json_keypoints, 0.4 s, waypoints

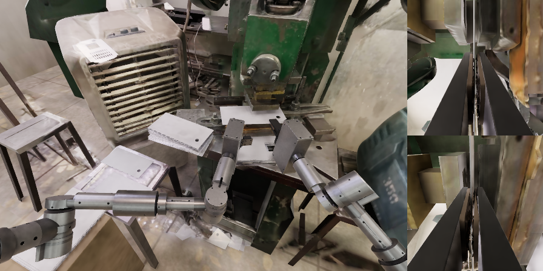R 607 -246 129, 99 14 0, -1 1 -100, 2. L 603 -126 130, 95 -32 -1, -1 1 -100, 1. Base. Head 0 42. Camera 82 -2 544, 74 0 -67, -1 -100 0
{"right": {"points": [488.2, -262.3, 129.2, 607.1, -246.0, 139.5, 607.0, -245.8, 118.0]}, "left": {"points": [489.2, -87.6, 130.9, 603.0, -125.5, 119.3, 603.1, -125.6, 140.7]}, "base": [0.0, 0.0, 0.000], "head": [0.000, 0.732]}

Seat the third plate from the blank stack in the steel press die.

{"right": {"points": [504.5, -260.5, 128.6, 623.4, -244.3, 138.0, 623.3, -244.1, 118.1]}, "left": {"points": [505.5, -85.8, 130.1, 619.2, -123.8, 119.2, 619.3, -123.9, 139.2]}, "head": [0.000, 0.730]}
